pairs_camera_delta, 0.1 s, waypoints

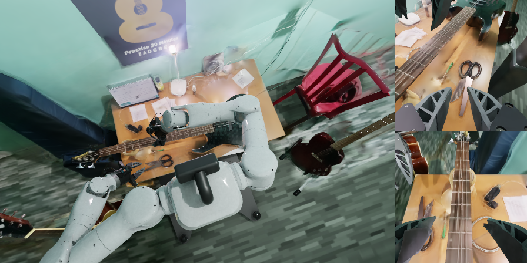R -239 28 1108, -58 34 74, -25 -94 23, 78. L -299 188 1104, 56 -26 79, 62 76 -19, 23. Camera 1245, -1 -24 -97

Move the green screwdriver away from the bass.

R: position x=+1 y=+0 z=+2 rotation rx=-0.1 ry=+0.1 rz=+0.5 grip=+1 | L: position x=+0 y=+0 z=+0 rotation rx=-0.2 ry=-0.2 rz=-0.2 grip=+1
